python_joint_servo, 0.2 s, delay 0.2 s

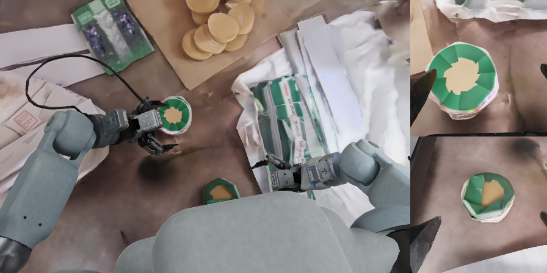R joints -87 44 6 96 -6 14 -49, 151 -110 106, 0 77 -64, 100 1 0, 101. L joints 56 -49 7 -91 -2 10 53, 345 56 151, 6 -71 -70, -100 -8 0, 101. Camera 94 25 1429, 16 -3 -99, -20 -98 0
right.servo_j([-1.526, 0.768, 0.106, 1.668, -0.098, 0.242, -0.848])
right.gripper.move(0.101)
left.servo_j([0.970, -0.851, 0.126, -1.582, -0.027, 0.166, 0.926])
left.gripper.move(0.101)

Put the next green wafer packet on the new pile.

left.servo_j([0.927, -0.868, 0.127, -1.519, -0.028, 0.143, 0.953])
